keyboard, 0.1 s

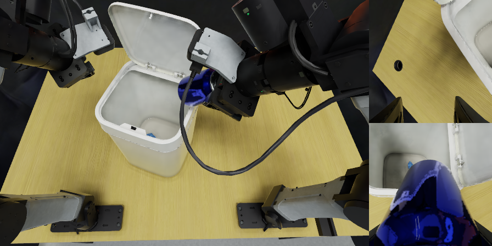R 60 322 262, -46 78 42, 36 -27 89, 63. L -220 360 360, 7 81 59, 53 47 -71, 48. Camera 716, 1 86 50, 100 -1 0

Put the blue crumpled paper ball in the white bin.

R> a13 f3 w4 k1 x3 L> a7 f2 s1 q3 l1 z10
